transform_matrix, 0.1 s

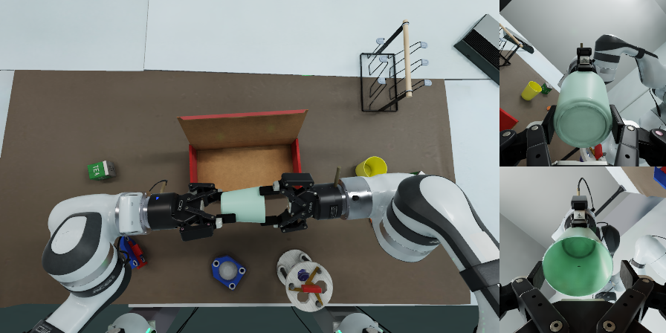R 451 -23 354, -10 99 1, -71 -7 -71, 88. L 452 34 353, 8 -100 0, -71 -5 70, 63. Camera 458 11 882, 15 -2 -99, 1 -100 2
right matrix: 0.702 -0.705 -0.101 0.451 0.075 -0.067 0.995 -0.023 -0.708 -0.706 0.006 0.354; gripper: 0.088
left matrix: 0.702 -0.708 0.077 0.452 0.055 -0.054 -0.997 0.034 0.710 0.704 0.001 0.353; gripper: 0.063

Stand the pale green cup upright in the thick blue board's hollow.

right matrix: 0.701 -0.708 -0.079 0.454 0.057 -0.055 0.997 -0.015 -0.710 -0.704 0.002 0.353
left matrix: 0.703 -0.707 0.078 0.452 0.055 -0.055 -0.997 0.034 0.709 0.705 0.001 0.353; gripper: 0.023
